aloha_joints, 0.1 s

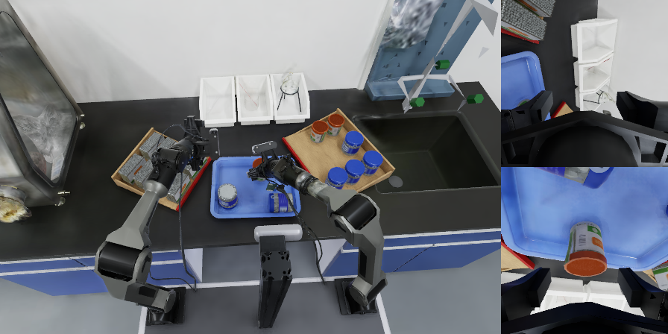R joints 36 112 -80 -23 30 36, 428 -40 114, 58 17 -79, -28 96 0, 83. L joints -16 88 -77 -2 30 81, 435 166 288, 78 -24 -58, 60 0 80, 84. Camera -174 33 1032, 55 -2 -83, -5 -100 -1
[-0.283, 1.533, -1.343, -0.035, 0.525, 1.421, 0.99, 0.623, 1.954, -1.389, -0.403, 0.515, 0.636, 0.98]

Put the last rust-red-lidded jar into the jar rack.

[-0.283, 1.533, -1.343, -0.035, 0.525, 1.421, 0.99, 0.628, 1.972, -1.392, -0.423, 0.500, 0.665, 1.00]
